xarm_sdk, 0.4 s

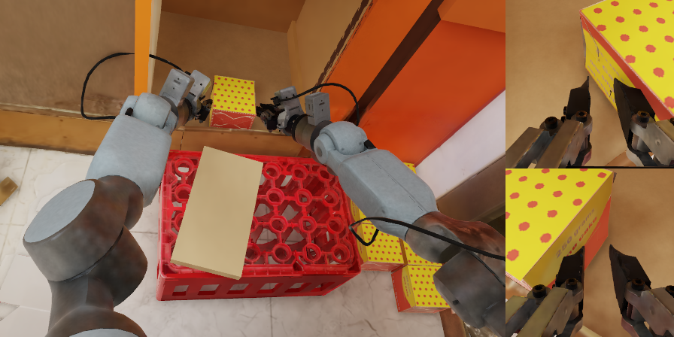R 778 -21 59, 71 40 -58, 49 -87 0, 20. L 782 111 57, 69 -43 -58, -53 -85 -1, 20. Camera 120 215 863, 50 -22 -84, -3 -97 24
right.set_servo_cartesian([778.0, -20.8, 58.5, 179.8, -54.6, 29.8])
right.set_gripper_position(184)
left.set_servo_cartesian([781.5, 111.1, 56.8, -179.5, -54.5, -32.7])
left.set_gripper_position(182)

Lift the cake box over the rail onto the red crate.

right.set_servo_cartesian([780.1, -22.8, 95.8, 180.0, -54.9, 29.5])
right.set_gripper_position(186)
left.set_servo_cartesian([783.9, 105.7, 97.3, -180.1, -55.3, -32.6])
left.set_gripper_position(190)
